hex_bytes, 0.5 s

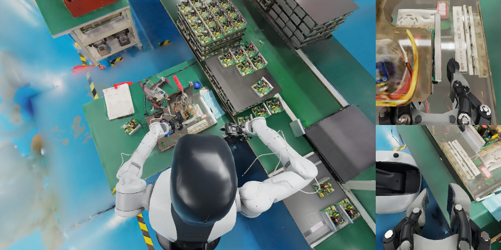R 234 1076 293, -81 59 1, 2 0 100, 31. L -20 1185 399, 74 53 41, 48 0 -88, 30. Camera 1299, 0 95 31, 100 -1 0

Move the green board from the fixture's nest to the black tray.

800800800800800800BB382B8328017FB80C802FFF
